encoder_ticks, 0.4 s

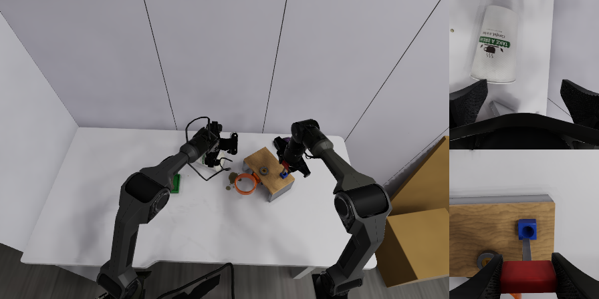R joints 15 103 -85 -1 71 73, 366 -209 165, 5 2 -100, -85 -52 -6, 40. L joints -34 122 -98 17 41 54, 476 42 137, 51 -11 -85, 85 -10 52, 99. Camera -116 30 977, 56 -2 -83, -2 -100 1
2215,3221,1082,2032,2851,2878,40,1661,3439,927,2246,2510,2665,99

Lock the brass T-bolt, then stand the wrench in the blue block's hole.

2214,3221,1082,2032,2850,2874,34,1659,3493,862,2220,2615,2786,100
